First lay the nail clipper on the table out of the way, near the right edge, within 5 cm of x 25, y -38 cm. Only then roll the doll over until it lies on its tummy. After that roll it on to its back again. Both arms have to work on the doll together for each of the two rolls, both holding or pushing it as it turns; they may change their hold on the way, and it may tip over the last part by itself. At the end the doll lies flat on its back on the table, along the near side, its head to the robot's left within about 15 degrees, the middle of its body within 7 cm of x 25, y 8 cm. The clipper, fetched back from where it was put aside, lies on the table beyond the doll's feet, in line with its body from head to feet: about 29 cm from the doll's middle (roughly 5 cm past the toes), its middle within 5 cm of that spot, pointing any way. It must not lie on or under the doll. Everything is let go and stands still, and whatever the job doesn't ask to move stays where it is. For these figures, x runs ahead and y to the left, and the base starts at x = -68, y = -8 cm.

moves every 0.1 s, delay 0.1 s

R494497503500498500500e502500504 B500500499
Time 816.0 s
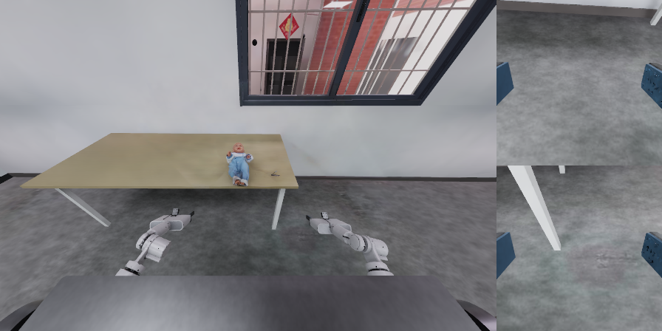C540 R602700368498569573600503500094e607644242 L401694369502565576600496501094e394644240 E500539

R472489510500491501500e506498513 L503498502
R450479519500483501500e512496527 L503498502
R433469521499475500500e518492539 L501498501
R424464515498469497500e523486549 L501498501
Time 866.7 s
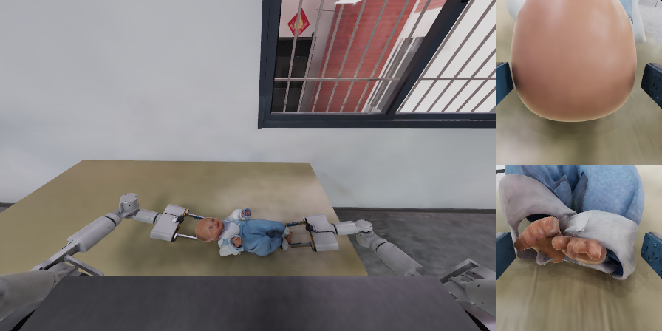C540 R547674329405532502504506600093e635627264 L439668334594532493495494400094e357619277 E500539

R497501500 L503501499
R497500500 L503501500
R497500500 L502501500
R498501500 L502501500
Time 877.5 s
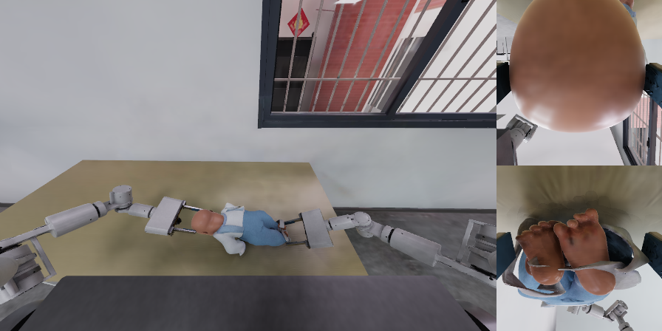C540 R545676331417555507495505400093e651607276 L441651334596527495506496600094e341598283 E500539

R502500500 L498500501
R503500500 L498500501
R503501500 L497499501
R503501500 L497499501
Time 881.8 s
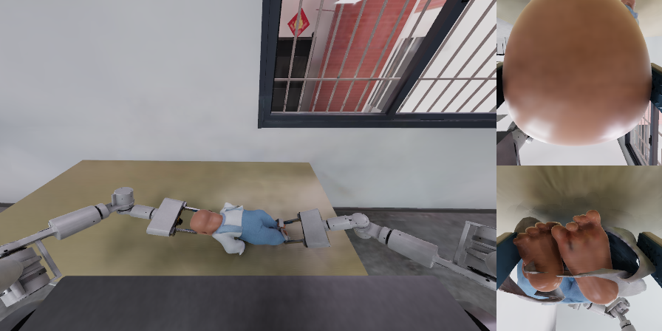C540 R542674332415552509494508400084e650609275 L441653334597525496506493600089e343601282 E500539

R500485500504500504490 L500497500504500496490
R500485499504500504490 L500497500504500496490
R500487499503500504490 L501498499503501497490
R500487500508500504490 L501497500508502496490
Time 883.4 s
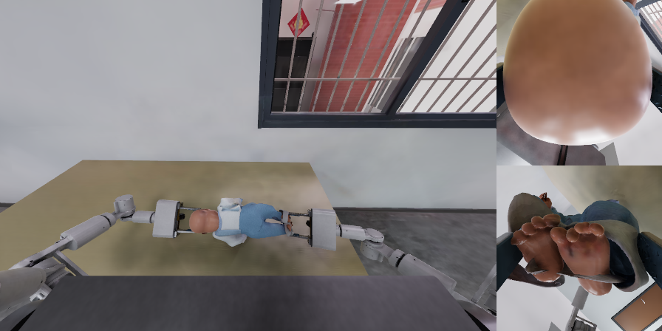C540 R543653333404516523496575434083e649621256 L441650335600506497506428569089e351613278 E500539

R499491499516495502490 L502498499518501497490
R500492499516495502490 L501499499518501497490
R499494499516494502490 L501499500519501497490
R499495499515494502490 L502498500519501497490
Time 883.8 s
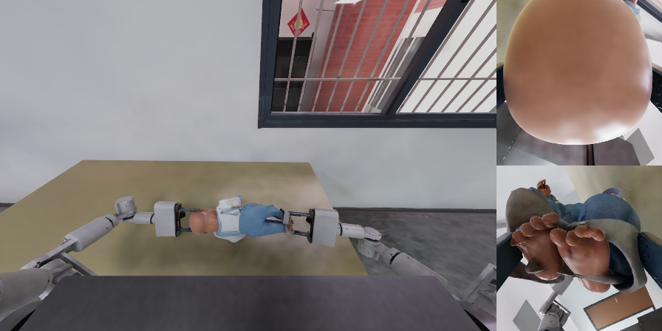C540 R543650332402508519499590456083e645624257 L441650335600503497504412548089e354616278 E500539

R499496500515494501490 L501498499518501498490
R500498499516494501490 L501499499518500499490
R500498499516494501490 L501499500519500499490
R499499500515494501490 L501499500519501499490
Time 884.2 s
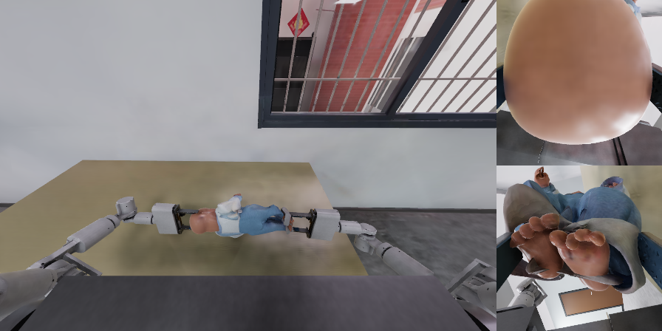C540 R543648332401503511501598482083e640625262 L441650334600502497503403523089e356617278 E500539

R499499500515494500490 L501499500519501498490
R499499500516493500490 L501499499519501498490
R499499500516493499490 L501499499518500499490
R499499500515493499490 L501499500518500499490
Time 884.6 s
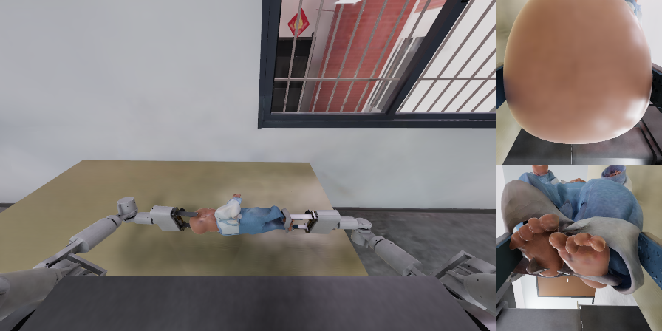C540 R543648332400502502502600508083e636625268 L441650334600502496501400496089e358619278 E500539

R500500500515493498490 L501499500519501499490
R499500500515494498490 L501499499519501499490
R499501500515494497490 L501499499518502499490
R499502500515494497490 L501501500518503500490
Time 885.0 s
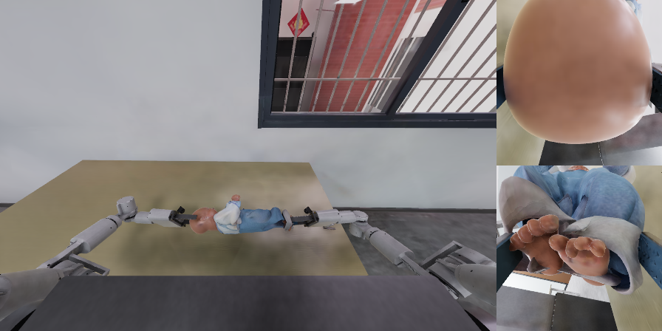C540 R543648331400505492502594534083e633623275 L441650335600502495501404470089e360619278 E500539

R500503501516494497490 L501501500519503500490
R500505500516494496490 L501502500519503500490
R499506500515495496490 L501503499519503501490
R499507500515495496490 L501503499519503501490
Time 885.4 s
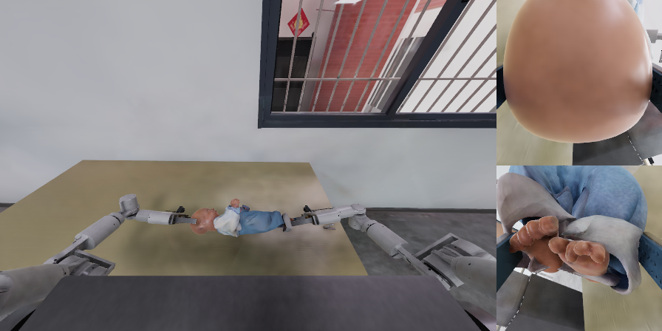C540 R543650331402513485502582558083e632621279 L441652335600505492500416446089e362619281 E500539

R500509501515495495490 L501505500519503501490
R500510501516496494490 L501506500519504502490
R500511501516497494490 L502506499519503502490
R500512501515497495490 L502507499519503502490
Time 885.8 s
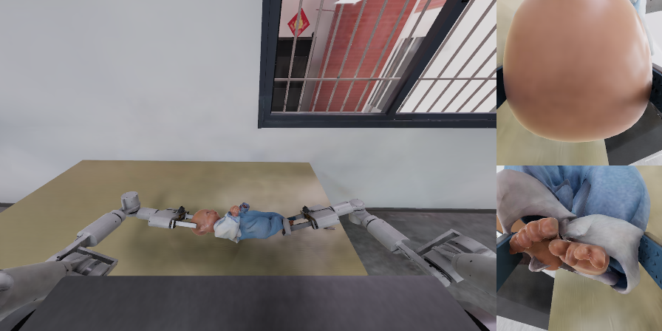C540 R543653331405524482502563577083e633619281 L441655335599511489500433426089e363618282 E500539

R500514501516499496490 L501508499519503502490
R500515501516500498490 L501509499519503502490
R500515501515501499490 L501509499518503503490
R500514501514502500490 L501509499518502503490
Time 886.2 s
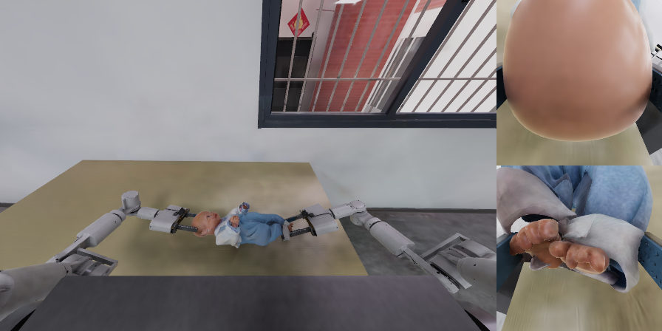C540 R543660330406532487501541591083e635620277 L441659335598518490499455411089e363619281 E500539

R500509501509502500490 L501506498512502501490
R500509501507502500490 L501505498510502501490
R500510501509501500490 L502506499512501502490
R500510501508501500490 L501507499512501502490
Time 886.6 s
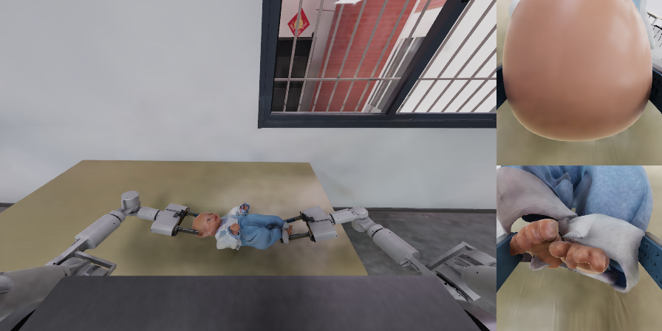C540 R543665330406534494502523597083e636623272 L442661336597524491498473404089e362620279 E500539

R500506501504502500490 L501505499508501501490
R499505500502502501490 L501504499505501501490
R500506501501501501490 L501504499504501501490
R500507501500501501490 L501504499504501501490
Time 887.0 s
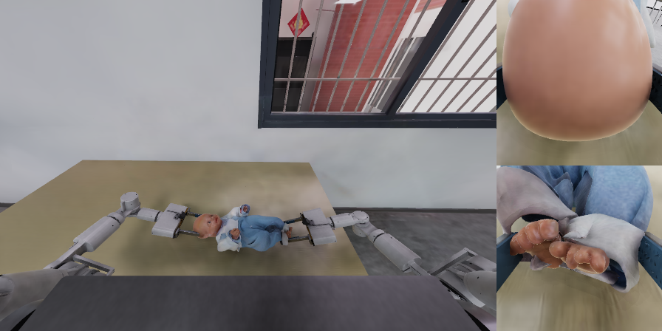C540 R543668330406534497502514599083e636624269 L442664336596527493498482402089e362621277 E500539

R500506501500501500490 L500504499504501501490
R499505501500501500490 L500504499504501501490
R500504501500501501490 L501503499504501501490
R500504501500501501490 L501503499503502501490
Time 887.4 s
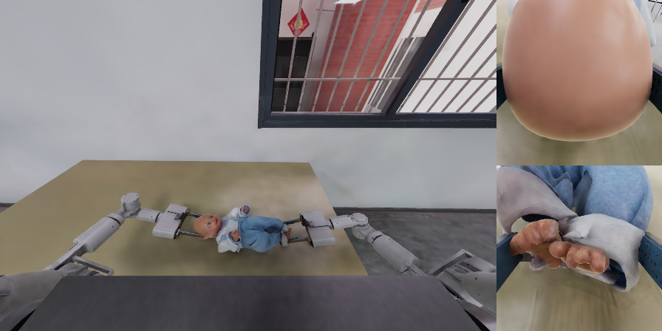C540 R543670330406534498502511599083e635625269 L442666336596529494498485401089e362622277 E500539

R500504501 L500503499503502501490
R500503501500501500490 L500503498503501501490
R500502501 L501502498503501500490
R500503501499501500490 L501502499
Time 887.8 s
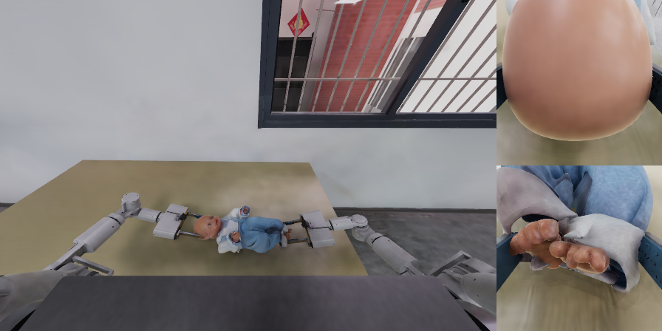C540 R543672330406533499502509600083e634626268 L442667335595531494497487401089e362622277 E500539

R500503501500501500490 L500501499503501500490
R500502501 L500501499
R500502501 L501502499
R500502501499501501490 L501501499502501501490
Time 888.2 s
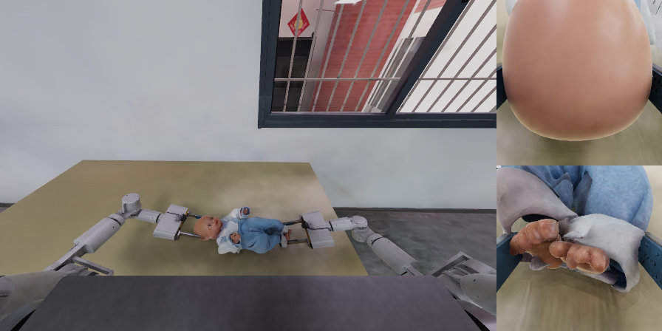C540 R543673330406533499502507600083e634626268 L442668335595531494497489401089e362622276 E500539

R500502501 L500501499
R500502501500501500490 L500502499503501500490
R500502501 L501502498
R500503501 L501501498
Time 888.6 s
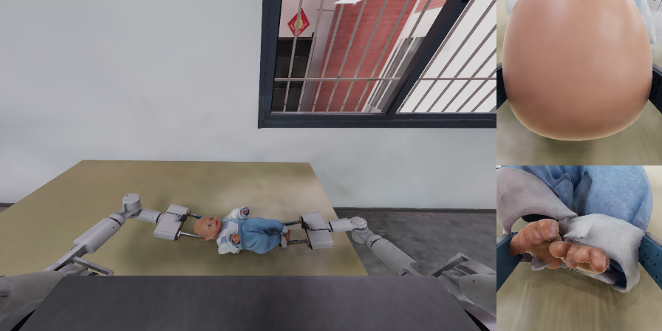C540 R543674330406533500502505600083e633627267 L442669335595532494497491400089e362622276 E500539

R500503501 L500501499502501501490
R500502501499501501490 L500501499
hold
hold
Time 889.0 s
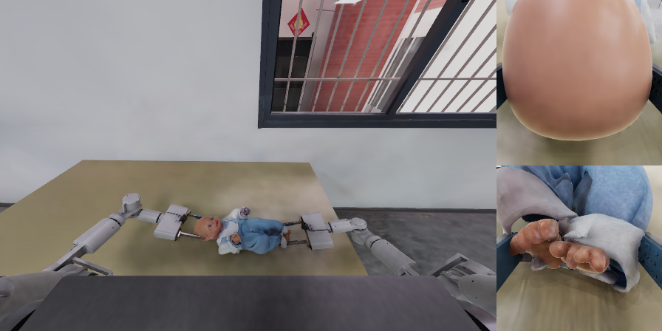C540 R543675330405532500502505600083e633627267 L442669335594533494497491400089e362622276 E500539

hold
hold
R506498501499501500514 L496498500502501500514
R512497500499501500511 L491497500502501500506
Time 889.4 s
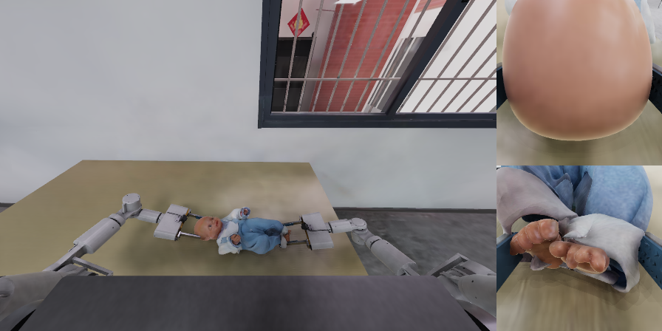C540 R543675330405532501502505600083e633627267 L442669335594533494497492400089e362622276 E500539

R515497500499501500509 L489496499501500500505
R510498500 L491498500
R516487500499500495500 L484487501
R525476500499500491500 L476475501
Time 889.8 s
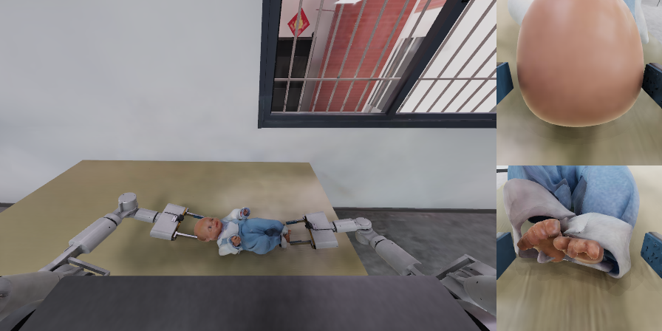C540 R548672330406533501503506600093e637625266 L438667335594533494496494400094e359621275 E500539

R528468500500501488500 L472466502
R525464499500501486500 L473461501
R525462500500500485500 L473459501
R525462501500500485500 L473459502
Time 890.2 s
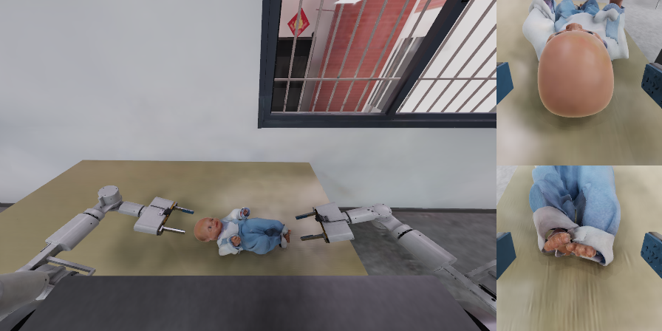C540 R558657330413549501505506600093e651615266 L427652335594533494496493400094e351615274 E500539

R515478501501500491500 L484477501
R506495501 L496494500
hold
hold
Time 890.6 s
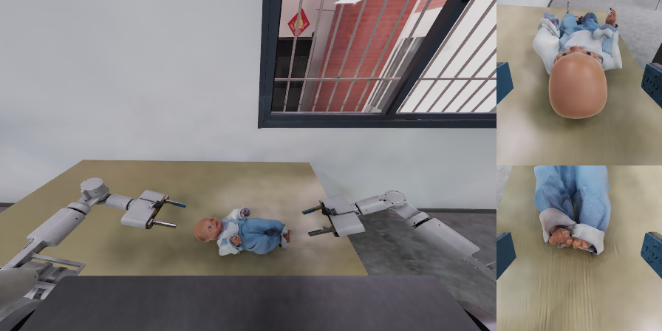C540 R563650331418558502505504600093e658606268 L421643336594533495496495400094e346611274 E500539

hold
R500502500499500499500e500499502
R500506499498499496500e499496507
R501511499498498493500e499492513
R504516499498497489500e499487518
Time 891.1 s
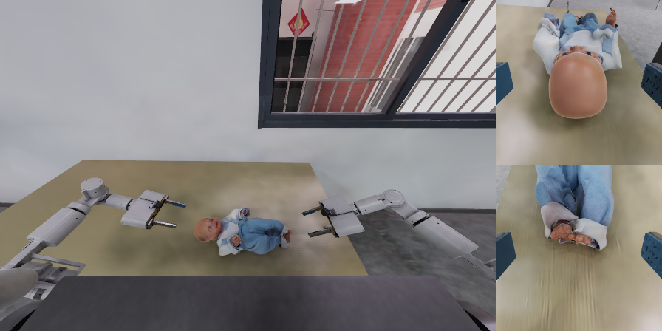C540 R563652330421561500504506600093e658605270 L421643336594533495496494400094e346611274 E500539

R509520500497497485500e499483522
R516522501497497482500e498478525
R524523504499497480500e499474525
R533522508500497478500e499471525
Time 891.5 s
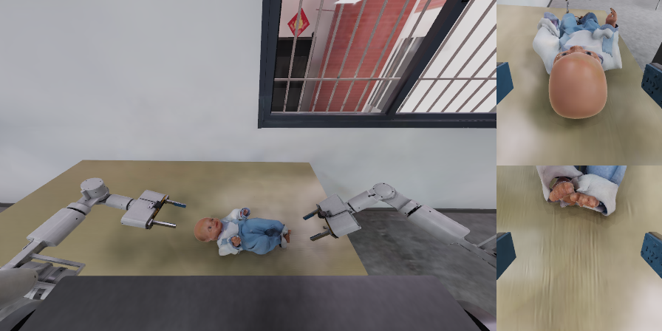C540 R569661330437577494501509600093e657597279 L421643336594533495496494400094e346611274 E500539

R541518512501499476500e499469524
R548513516503500476500e500467521
R552509518504501477500e500468517
R551503519504502479500e500470514
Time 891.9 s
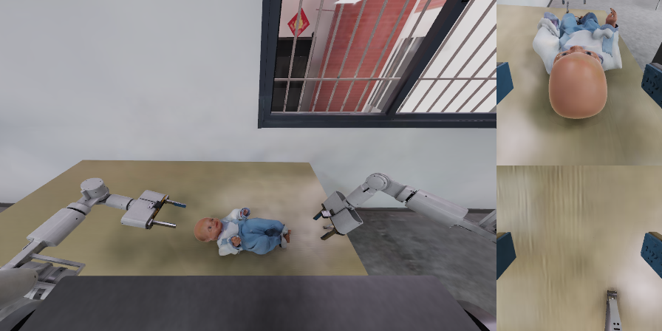C540 R587668334467594495503507600093e657584288 L421643336594533495496494400094e346611274 E500539

R546499518504502482500e500474510
R537497515504502487500e500480507
R522497510503501492500e501488503
R508498504501501497500e500496502
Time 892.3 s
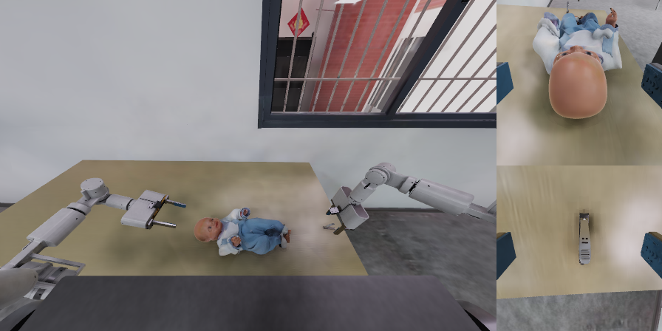C540 R604668341490599500507500600093e657575292 L421643336594533495496494400094e346611274 E500539

hold
hold
hold
hold
R501506500500500500460
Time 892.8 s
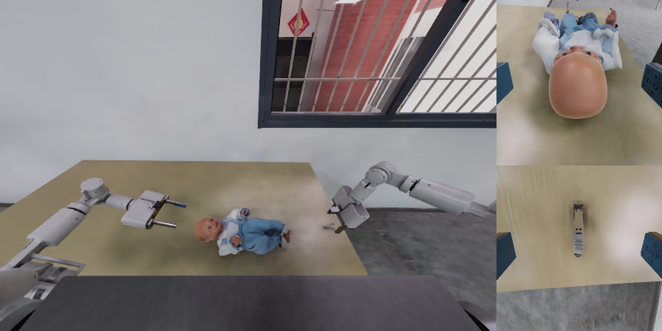C540 R605668341491600501507500600093e657574292 L421643336594533495496494400094e346611274 E500539

R501511500500500500460
R500512500500500500463
R500511500500500500476
R500510500500500500489
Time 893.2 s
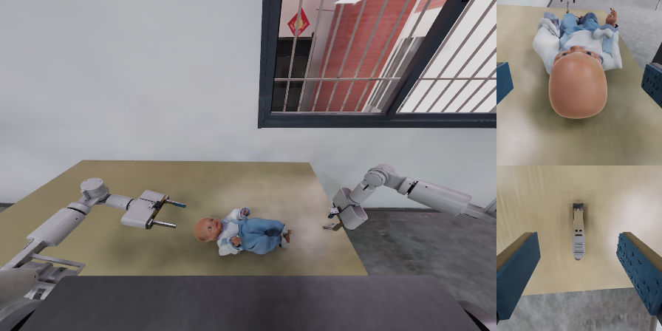C540 R605672341491600501508500600051e657576292 L421643336594533495496494400094e346611274 E500539

R500509500
R500506500
R500506500
R500506500
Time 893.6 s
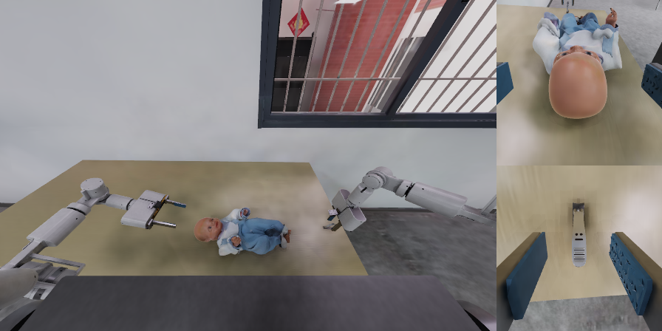C540 R606675341491600501508500600046e656577292 L421643336594533495496494400094e346611274 E500539

R500506500
R500505500
R500505500
R500505500
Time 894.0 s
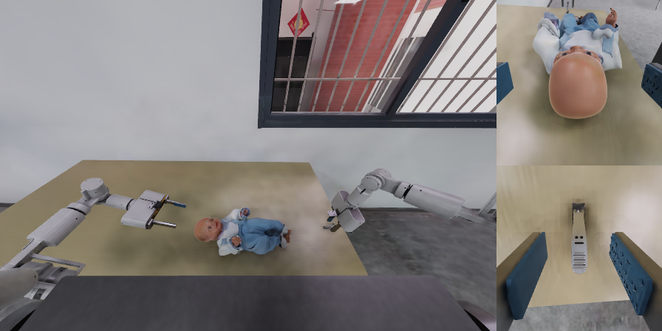C540 R606677341491600501508500600046e656578292 L421643336594533495496494400094e346611274 E500539

R500504500
R500504500
R500503500
R500503500
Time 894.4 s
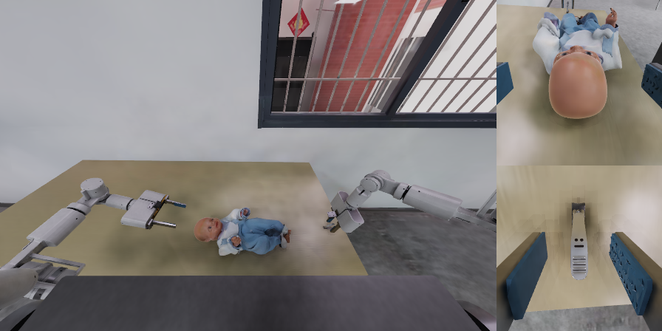C540 R606679341491600501508500600046e656579292 L421643336594533495496494400094e346611274 E500539

R500503500
R500503500
R500503500
R500503500
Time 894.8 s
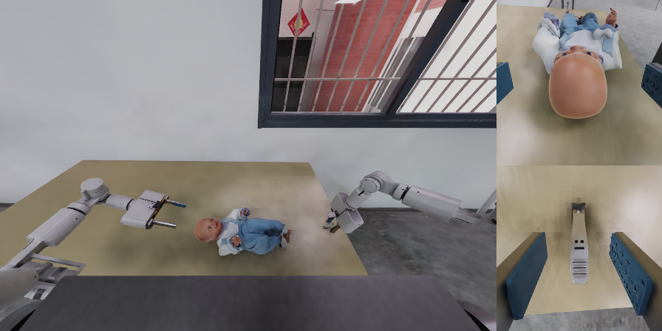C540 R606680341491600501508500600046e655579292 L421643336594533495496494400094e346611274 E500539

R500503500
R500502500
R500502500
R500503500500501500500
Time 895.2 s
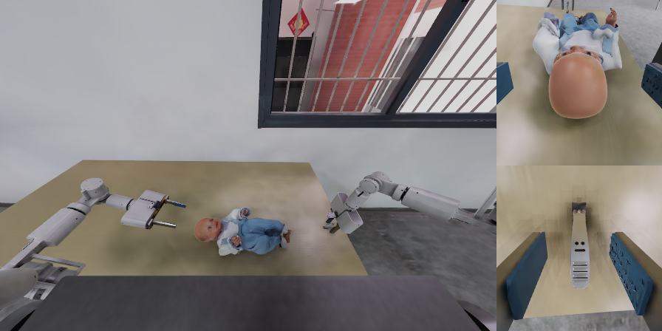C540 R606681341491600501508500600046e655580292 L421643336594533495496494400094e346611274 E500539

R500503500
hold
hold
hold
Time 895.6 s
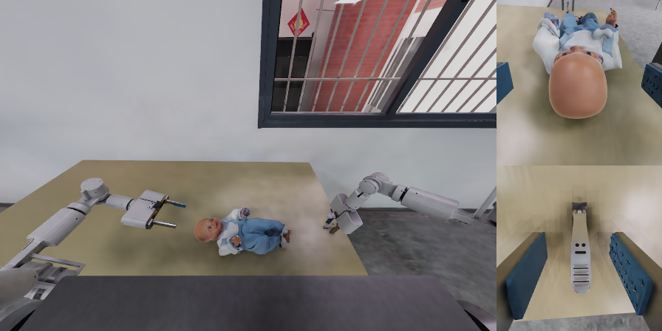C540 R606681341491600501509500600046e655580292 L421643336594533495496494400094e346611274 E500539

hold
R500500501500500500460
R500500501500500500460
R500501500500500500464
R500500500500500500477
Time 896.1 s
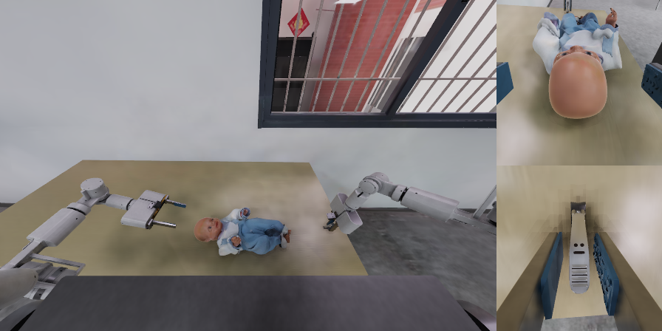C540 R606682341491600501509500600015e655580292 L421643336594533495496494400094e346611274 E500539

R500500500500500500491
R500500500500500500492
R500500499500500500492
R500500499500500500492
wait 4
R500486500
R500470501
R500479502
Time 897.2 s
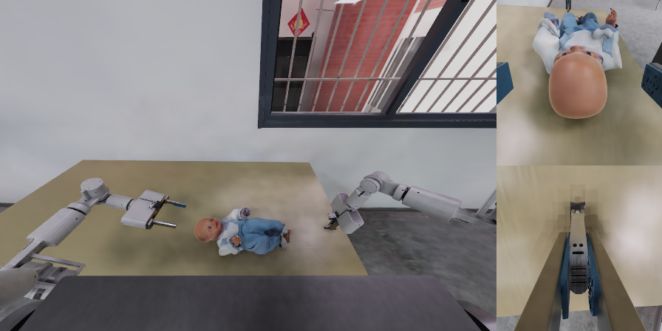C540 R606678341492600500509500600008e656579292 L421643336594533495496494400094e346611274 E500539

R500495501
hold
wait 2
R490501500e496500505
R465503500e483501517
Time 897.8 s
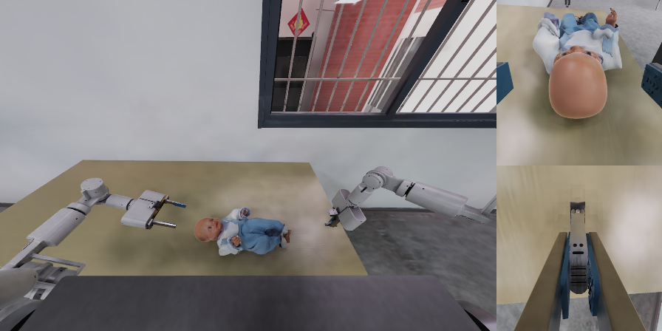C540 R605674341491600501509500600009e655577293 L421643336594533494496494400094e346611274 E500539

R437505498499500501492e467500530
R422504495e455497537
R424502492e452494535
R438501492501498499492e456492528
